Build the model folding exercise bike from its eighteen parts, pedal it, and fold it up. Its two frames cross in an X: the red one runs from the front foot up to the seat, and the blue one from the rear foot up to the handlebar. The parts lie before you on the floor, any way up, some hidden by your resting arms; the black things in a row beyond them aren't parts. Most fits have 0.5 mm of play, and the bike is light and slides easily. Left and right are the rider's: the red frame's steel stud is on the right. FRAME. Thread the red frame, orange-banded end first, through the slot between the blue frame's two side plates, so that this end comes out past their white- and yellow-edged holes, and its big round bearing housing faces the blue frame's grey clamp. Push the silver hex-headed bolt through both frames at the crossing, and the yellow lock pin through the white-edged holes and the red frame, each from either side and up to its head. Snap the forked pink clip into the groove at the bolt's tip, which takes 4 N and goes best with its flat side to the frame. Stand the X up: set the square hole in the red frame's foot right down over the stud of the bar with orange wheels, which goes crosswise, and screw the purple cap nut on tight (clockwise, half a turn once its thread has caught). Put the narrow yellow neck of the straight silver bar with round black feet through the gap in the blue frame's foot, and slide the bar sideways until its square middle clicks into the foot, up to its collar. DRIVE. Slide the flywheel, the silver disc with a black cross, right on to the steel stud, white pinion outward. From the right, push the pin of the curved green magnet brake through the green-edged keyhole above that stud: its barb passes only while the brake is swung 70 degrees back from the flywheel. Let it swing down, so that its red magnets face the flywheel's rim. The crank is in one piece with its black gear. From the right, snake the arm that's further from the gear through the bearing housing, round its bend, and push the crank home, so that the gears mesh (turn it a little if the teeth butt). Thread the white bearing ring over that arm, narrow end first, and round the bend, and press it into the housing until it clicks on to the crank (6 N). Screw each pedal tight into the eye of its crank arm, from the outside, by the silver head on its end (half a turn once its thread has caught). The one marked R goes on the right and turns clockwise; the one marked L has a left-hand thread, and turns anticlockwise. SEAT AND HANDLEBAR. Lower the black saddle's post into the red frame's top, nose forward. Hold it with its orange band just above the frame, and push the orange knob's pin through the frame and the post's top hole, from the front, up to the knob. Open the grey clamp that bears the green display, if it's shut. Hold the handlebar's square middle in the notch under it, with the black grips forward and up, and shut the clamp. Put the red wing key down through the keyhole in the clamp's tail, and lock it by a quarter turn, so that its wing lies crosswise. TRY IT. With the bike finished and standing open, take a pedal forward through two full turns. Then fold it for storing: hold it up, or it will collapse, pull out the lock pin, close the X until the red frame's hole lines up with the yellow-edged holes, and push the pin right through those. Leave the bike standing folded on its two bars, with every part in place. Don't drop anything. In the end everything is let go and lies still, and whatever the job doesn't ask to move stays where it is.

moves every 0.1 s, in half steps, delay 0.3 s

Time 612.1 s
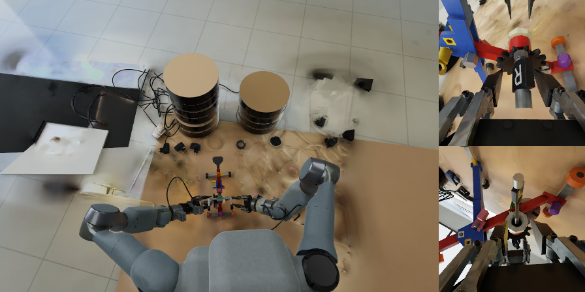C566 R515848321421556525507550414035e593719320 L489848321577553536506550414044e392729276

R482506509
R486502508
R488496507
R490494507
R489492506
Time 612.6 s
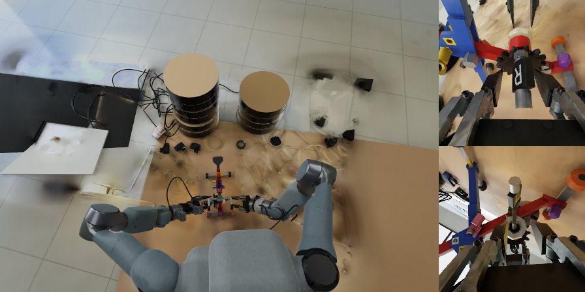C566 R513851321421556525507549413035e592722320 L489848321577553536506550414044e392729276

R489492506
R489492506
R489492506
R489492506
R492494503
R497496502
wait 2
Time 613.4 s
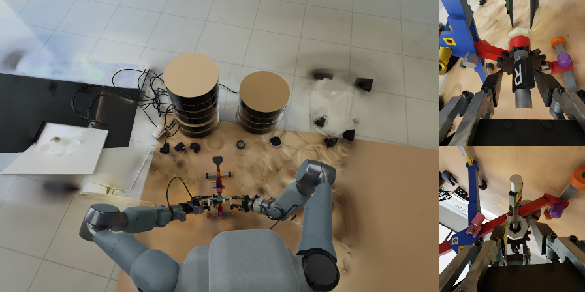C566 R512851322420555525507550413035e591722320 L489848321577553536506550414044e392729276

hold
R490496500 L500502497
R483492500500502503500 L502502496
R478492501 L505504494498502501500
R480494500501502504500 L508504494
R483500500 L508502497
R488506501 L507502500
R494506505 L507502500
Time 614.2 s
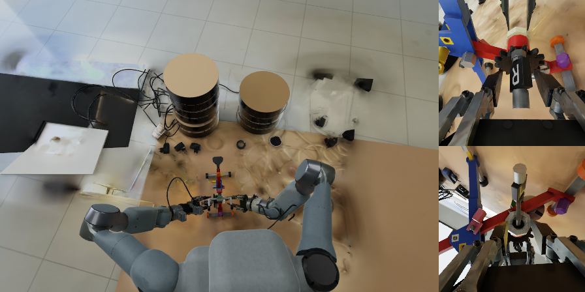C566 R509849322420554526505550413035e590722320 L489849321577553535505550413044e392729276

R497504502 L504504499
R497506500 L503504500
R496506501 L506504501
R493504500 L510500500
R492500499 L512496499500502497500
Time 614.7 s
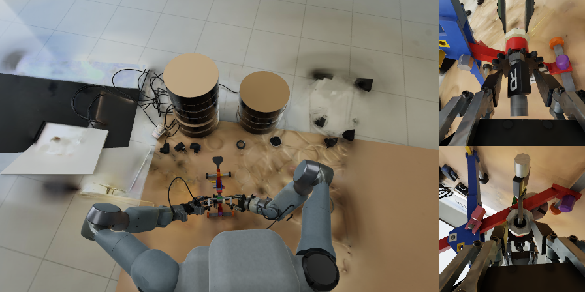C566 R506850323419552526504550414035e589723320 L490850321577553535505550413044e393730277

R490498497 L516494498
R486496495500498503500 L520492497
R484494495 L522490496500504497500
R482494496 L524488495499504496500
R486496495e506502498 L519490496
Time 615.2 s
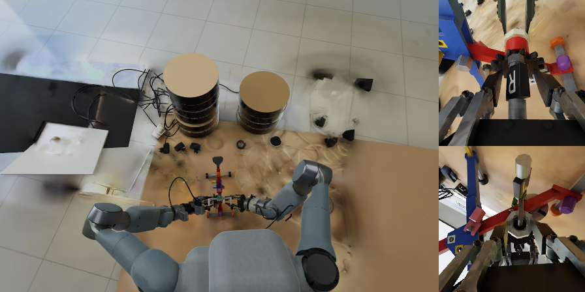C566 R506850323419553527504550414035e589724320 L491850321577553535505550413044e393730277

R486496495e508502497 L518490497
R486494495 L516490495
R486494495 L516490495
R486494495 L518490497
R486494495 L518490497
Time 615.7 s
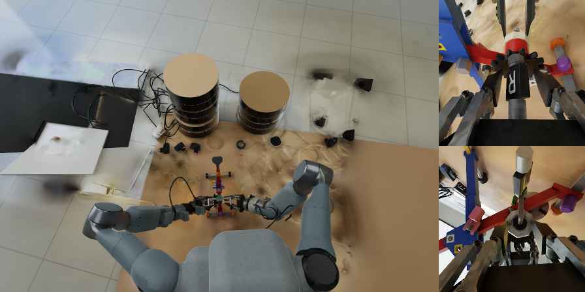C566 R505850323419553527504550414035e589724320 L492850321577554535505550413044e394730277

R486494495 L516490495
R486494495 L518490494
R486494495 L519490496
R486494495 L518490497
R486494495 L516490495
R486494495 L518490494
R486494495 L519490496
R486494495 L518490497
R486494495 L516490495
R490496497 L510494497
R494498499498500501500 L503498498500500500500
R500496500 L498498497
R504496499 L496496495
R533470490 L459470478
R563444480 L424446465
R548434491504498502496 L417450473488498501493
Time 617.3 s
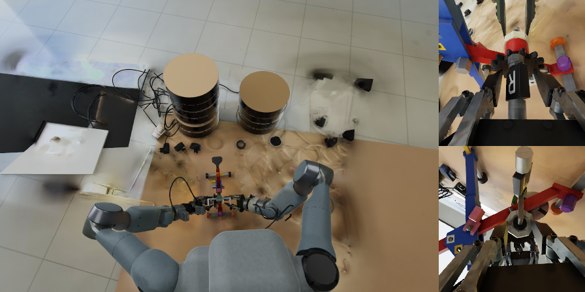C566 R505850323419553526504550413035e590723320 L492850321577554535505550413044e393729277

R512432503506496505500 L436458488478500501493
R494428512509494508500 L441458502478502501495
R502458509505498504500e495468506 L464474505490500500500
R502460509504498505500e493468508 L465478504487500500500
R496442505505494506500 L455476496476502501500
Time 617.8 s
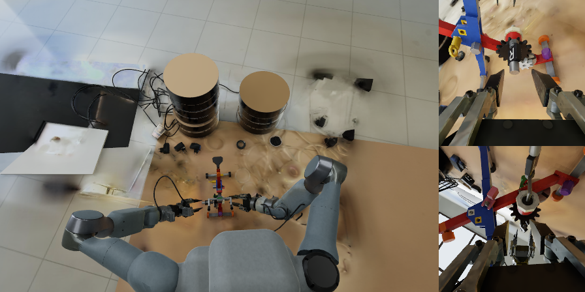C566 R511835321416549525505553415032e597713320 L475841315577558529504540408039e384718268

R497432512508496507500 L440472510477500502500e485472474
R473460518506498505500 L437470512474500502500e488476477
R447492520504498505500 L434468512470500503500
R449502516 L449474516480500503500
R479504508 L468482517478500504500
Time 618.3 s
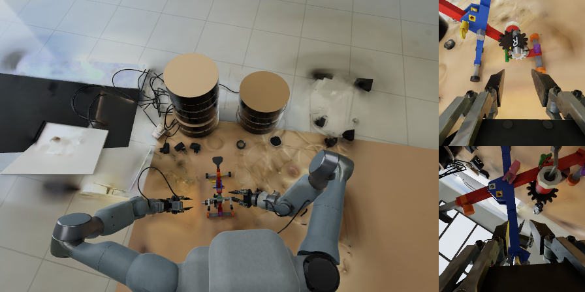C566 R510822324413543525505557418031e598703321 L464835315576563516503521402038e381710264

R498504501 L478486507467500502500
L500490517464502502500
Re488498504 L516498518464502505500
Re488498504 L540504517464502505500
R503504500 L554510519462500503500
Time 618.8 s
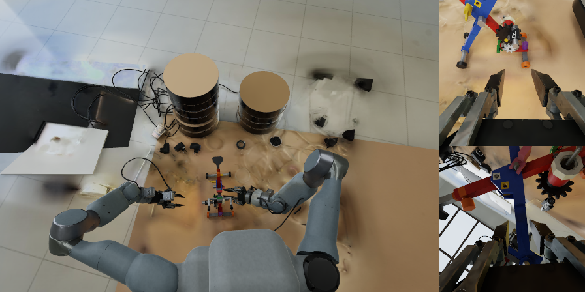C566 R502821326412540525504558419031e594704322 L455830316575566498503493400038e382707267

R504502502 L562514516462502503500e553542570
R502502503 L556516511465502504500e552544559
R502502503 L538510511478500501500
R504502502 L525516504491500502500
R504502502 L522520496494500502500
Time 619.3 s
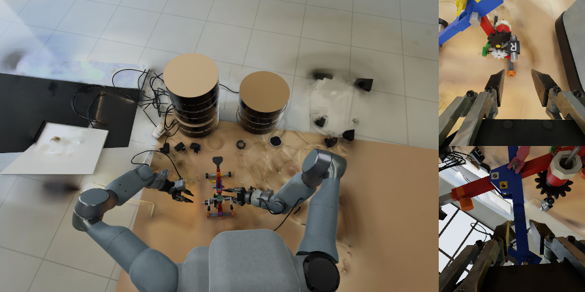C566 R502821326412541524504558419031e593704323 L467832319573563474503459409038e392713284

R504502502 L526518491
R502502503 L521514492496500501500
R502502503 L515510494
L514510495497500500500
L513508498
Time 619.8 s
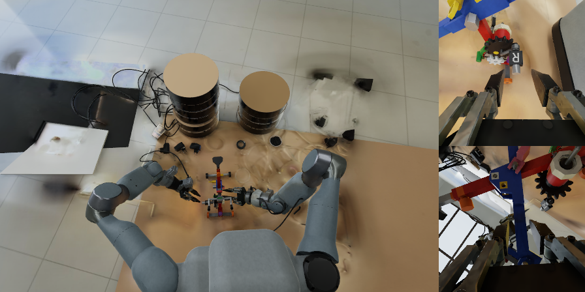C566 R502821326412541524504558419031e593704323 L475836320572561468504451413038e399718290

L512508496497500500500
L512508496
L512506496497500500500
L506502498
hold
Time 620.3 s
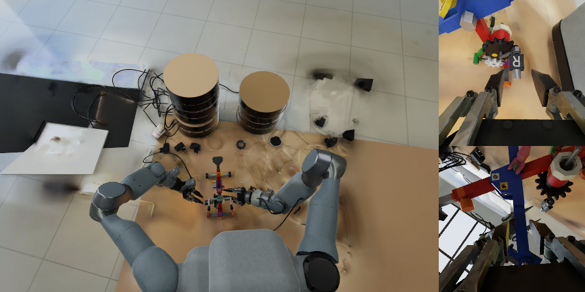C566 R502821326412541525504558419031e593704323 L478838319573560467504449414038e400721292

hold
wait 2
R491506502503500500500
R484510505504498499500
R481512502
R482510503
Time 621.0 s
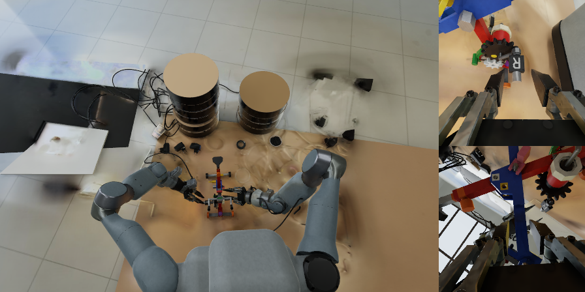C566 R502822326412541525504559419031e592704323 L479838318573560467504448415038e401721292

R486510501503500500500
R490508500
R489506498
R486506501
R487504502
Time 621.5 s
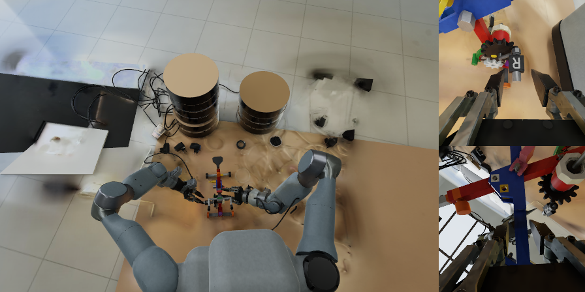C566 R499824328412540525505561421031e590707323 L479838318573560467504448415038e401721292

R493502500
R496502498
R496502498
R498502497500498500469
R498502497500498500469
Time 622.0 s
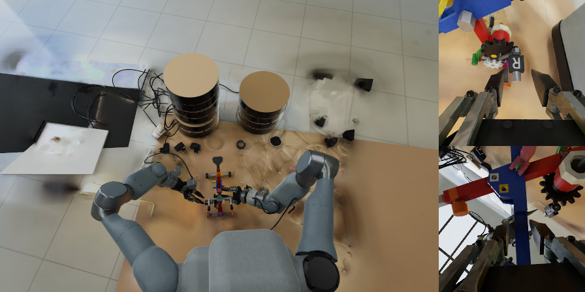C566 R497825328412540526505561421031e588708323 L479838318573560467504448415038e401721292

R498500497500500500480
R499500498500500500483
R497500500500500500483
R497500500500500500483
hold
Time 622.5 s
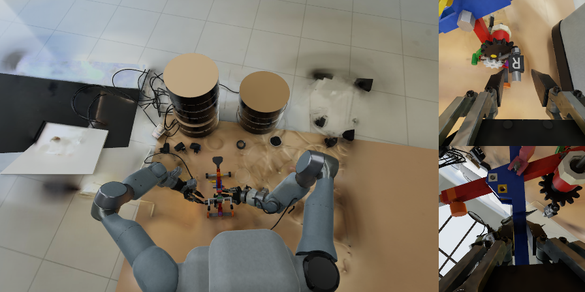C566 R497825328412540525505561421018e588708323 L479838318573560467504448415038e401721292

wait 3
L472502499500500500481
L440504497500500500481
L422508499501500502487
L442508499
L453524500
L449540498
L450542500
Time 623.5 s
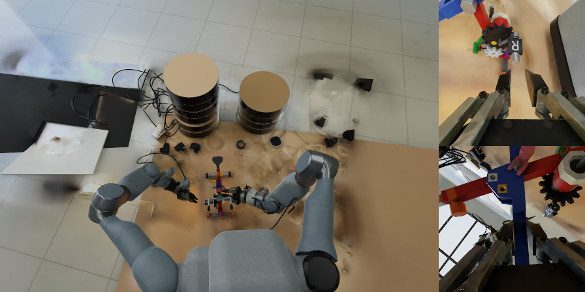C566 R497825328412540525505561421018e588709323 L469839318573560466503448415020e400722290

L494544505
L535550506
L555552504
L534536502
L534532505
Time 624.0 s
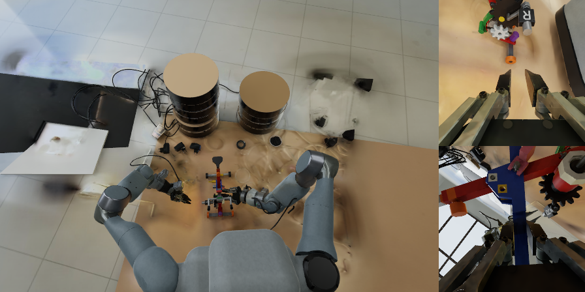C566 R497825328412540525505561421018e588709323 L462848318572560466504448415019e403728290

L546536508
L564540505
L542528503
L542524503
L553524508
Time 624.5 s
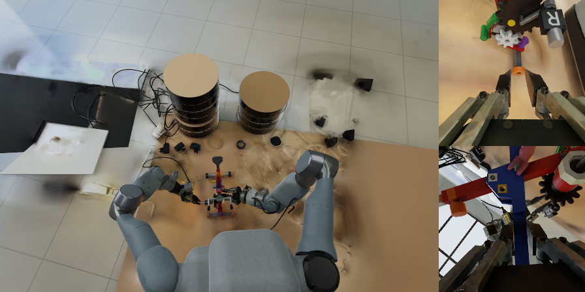C566 R497825328412540525505561421018e588709323 L475858319573560466503448415019e412737294

L571524504
L544516502e520524497
L518508501e505514494
L509500506
L506500505
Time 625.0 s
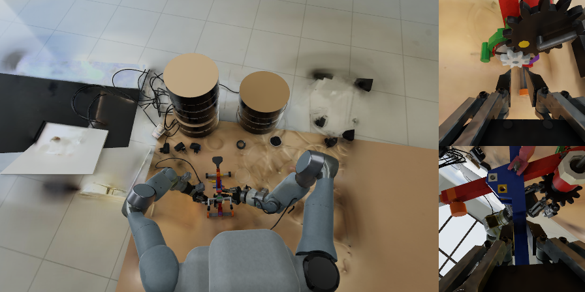C566 R497825328412540525505561421018e588709323 L489864319572560466503448415019e420743296

L507500502
L511498502
L511498502
L507498502
L504498502
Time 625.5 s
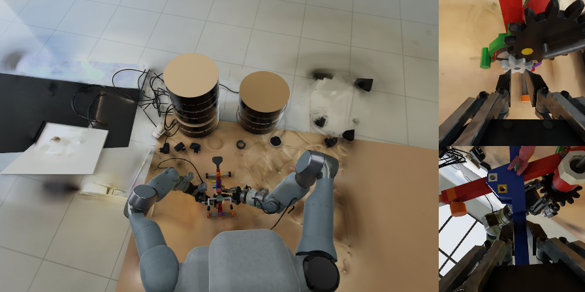C566 R497825328412540525505561421018e588709323 L491865320572560466503448415019e421744295

L497498502
L490500503
L463492500
L436484501
L423478501
L451486502
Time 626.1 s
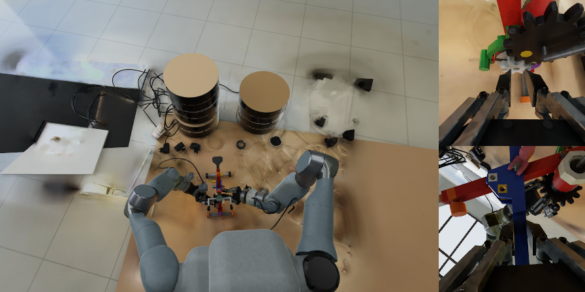C566 R497825328412540525505561421018e588709323 L491864319573560466503448415019e421744295

L443468500500500500518
L418444497500500500518
L397428503501498502512
L408424501
L444412505e439440468
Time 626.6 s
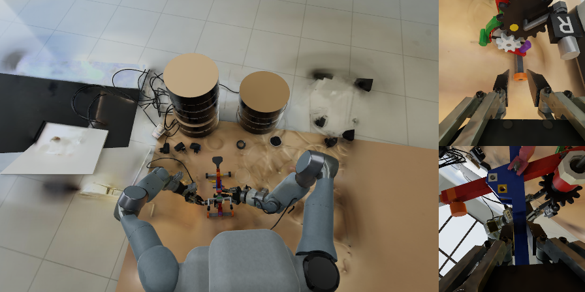C566 R497825328412540525505561421018e588709323 L475858319573560466503448415029e412738292

L467402510e440436467
L526426515
L564462512
L576480501500502497500
L552486503
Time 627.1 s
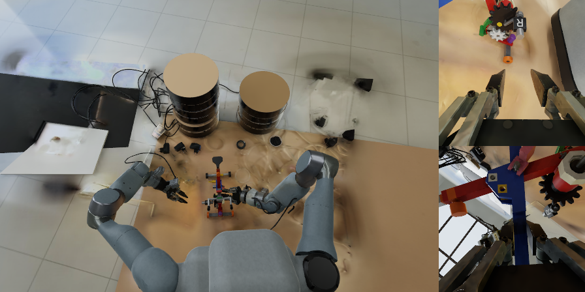C566 R497825328412540525505561421018e588709323 L458838320572561467505448415036e397724286

L542500499
L536512495
L533512490
L526510491
L521508494
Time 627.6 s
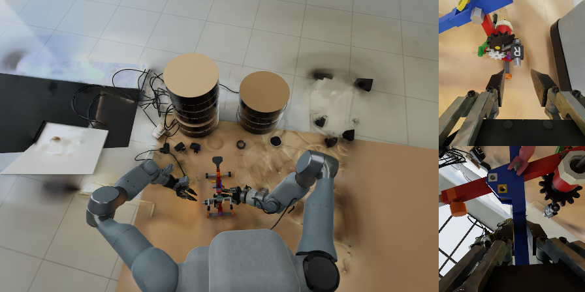C566 R497825328412540525505561421018e588709323 L471835321573560467504448414036e397722287

L519508496
L516506495
L516506495
L515506496
L515506496
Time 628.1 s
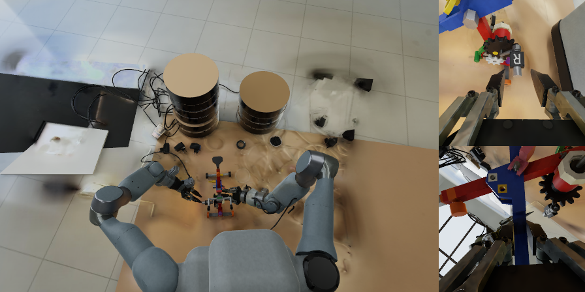C566 R497825328412540525505561421018e588709323 L476837319573560467504448415036e399724289

L510504497
L506500498
hold
hold
hold
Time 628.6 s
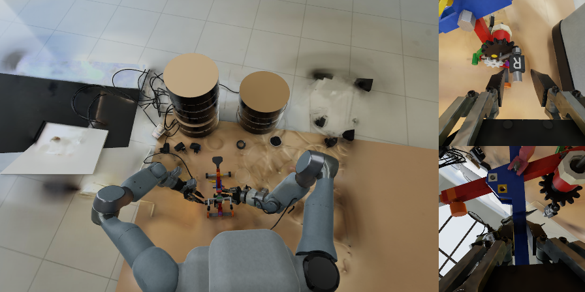C566 R497825328412540525505561421018e588709323 L479839318573560467504448415036e400725289

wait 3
L509508496
L517516492
L520516487
L517514490
L512512493500500497500
L508508494
L505508496
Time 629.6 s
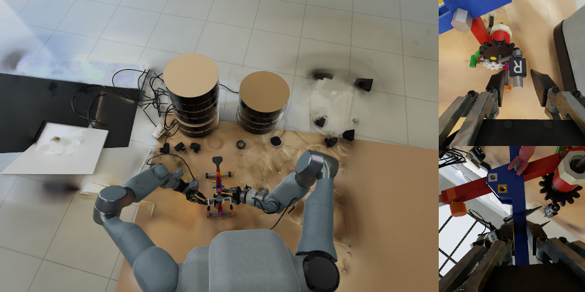C566 R497825328412540525505561421018e588709323 L482841317573560467504448415036e401726289

L509508496
L509508496
L506506495
R502502499 L503502498
R503504498
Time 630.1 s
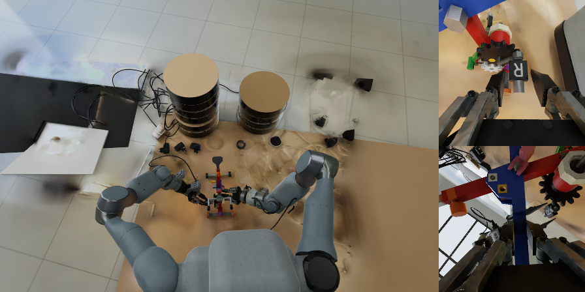C566 R497825328412540525505561421018e588709323 L484843316574559467504448414036e402728290

R503502498 L500500500500500500463
R503502498 L500500500500500500463
R502502499 L500500500500500500475
R502502499 L500500500500500500475
R503502498 L500500500500500500475
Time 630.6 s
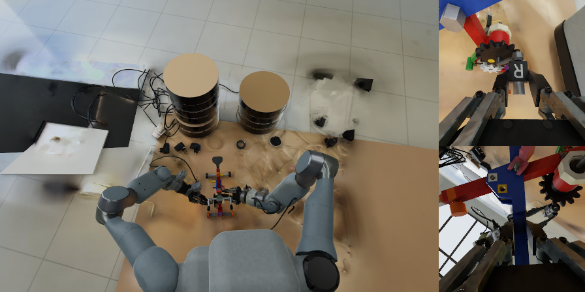C566 R497825328412540525505561421018e588709323 L485843316574559467504448415025e402728290

R503502498
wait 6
L502502496
L502502493
L504504485
L505506476
L505512476
L503514478
L503516480
L502518483
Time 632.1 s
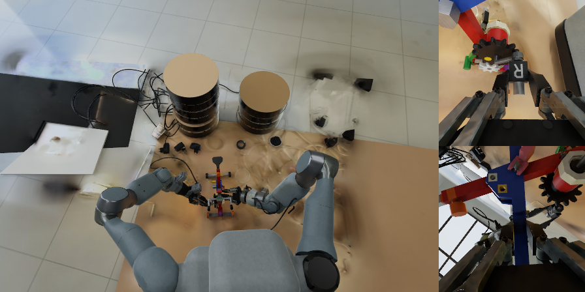C566 R497825328412540525505561421018e588709323 L485845314573560468504449414025e401728289

L502520486
L503522488
L502524493
L502524496
L502522499
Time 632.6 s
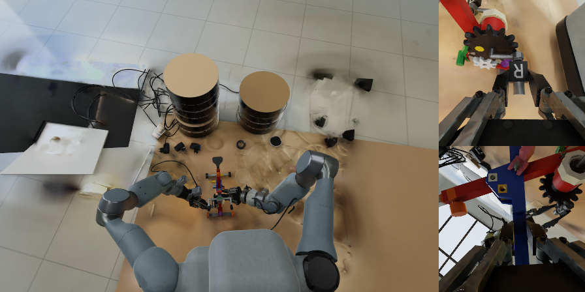C566 R497825328412540525505561421018e588709323 L485849311574560468504449414025e402731288

L501522502
L501522504
L502522509
L501520512
L501520514
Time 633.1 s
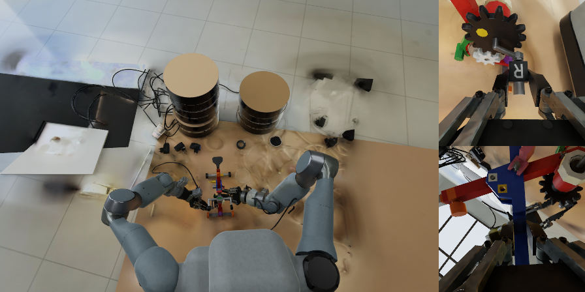C566 R497825328412540525505561421018e588709323 L485854311573560467504448414025e405735289

L502516516
L502516519
L502512519
L501510522
L503508520
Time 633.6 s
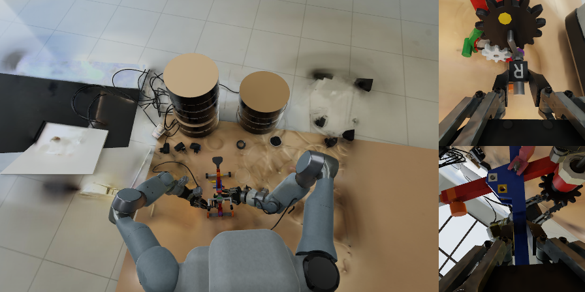C566 R497825328412540525505561421018e588709323 L485859313573559467504448415025e410739291

L503506520
L503504520
L503502520
L503502520
L503500520
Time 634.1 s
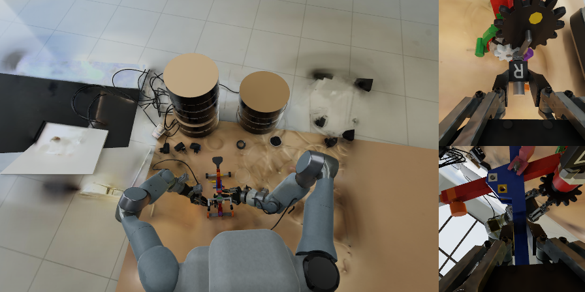C566 R497825328412540525505561421018e588709323 L485861318573560467504448415025e415742292

L502500513
L502498513
L504498515
L504498512
L504498512
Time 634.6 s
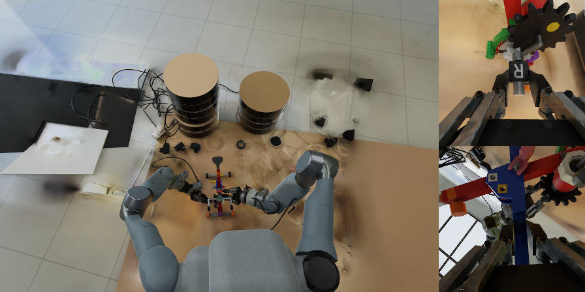C566 R497825328412540525505561421018e588709323 L485862321573560467504448415025e418743293

L504498512
L503498510
L503498508
L504500505
L504500505
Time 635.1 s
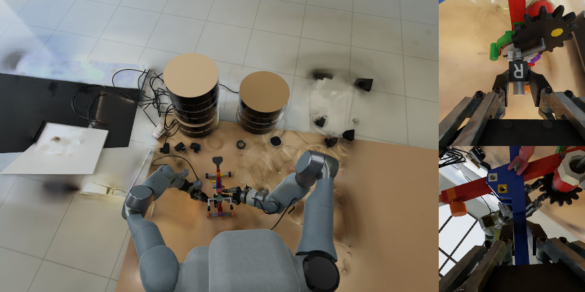C566 R497825328412540525505561421018e588709323 L485861323573559467503448415025e419744294

L504500505
L504500505
L504500505
L504500505
L504500505
L504500505
L504500505
L504500502
L504500502
L503498508
L503496510
L502492516
L503488520
L502484523
L504482522
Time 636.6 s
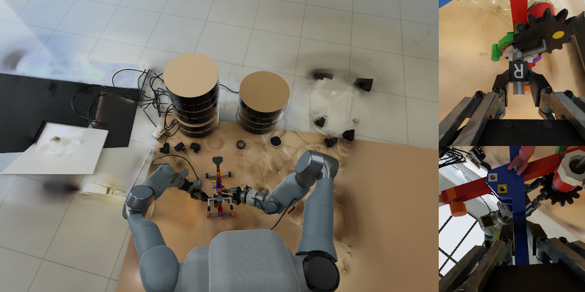C566 R497825328412540525505561421018e588709323 L485861324573559467503448415025e420744294

L504480519
L504476519
L505474516
L504472512
L506472508
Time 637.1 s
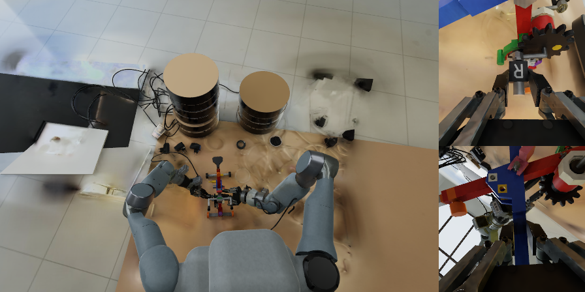C566 R497825328412540525505561421018e588709323 L485858328573560467504448415025e420742296

L505470504
L506470501
L505470496
L506472491
L506472488
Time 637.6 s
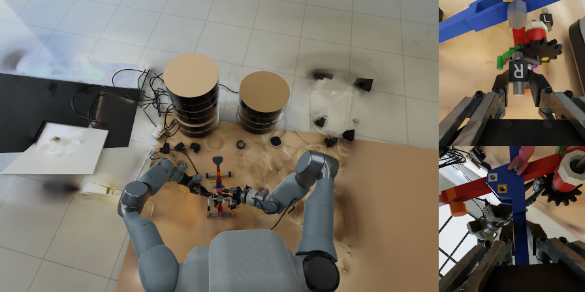C566 R497825328412540526505561421018e589709323 L484852329573560467504448415025e416738296

L506474485
L506476481
L506478478
L506480475
L507482472
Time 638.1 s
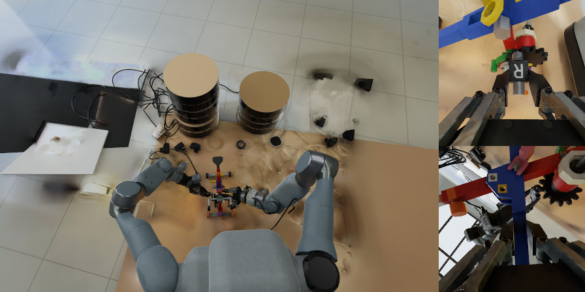C566 R497825328412540526505561421018e589709323 L484847328573560468505449414025e410733295

L506484471
L506488471
L506492471
L506494471
L504496469
